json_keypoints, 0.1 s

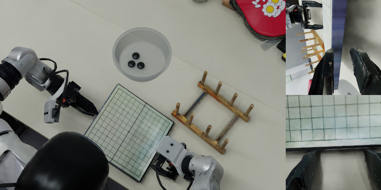R 235 -48 12, -4 74 -67, 100 3 -1, 60. L 227 152 78, 4 -84 -55, -5 54 -84, 22. Camera -19 -158 1076, 33 21 -92, 53 -85 0
{"right": {"points": [239.2, -136.5, 92.3, 194.8, -49.2, 12.1, 275.2, -46.5, 10.9]}, "left": {"points": [222.1, 252.8, 143.4, 225.8, 163.8, 60.4, 228.0, 141.2, 95.2]}}

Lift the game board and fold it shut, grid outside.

{"right": {"points": [236.8, -126.0, 95.4, 189.5, -36.1, 20.0, 269.2, -29.9, 19.9]}, "left": {"points": [221.5, 246.9, 141.7, 222.7, 146.9, 71.9, 224.4, 128.9, 111.1]}}
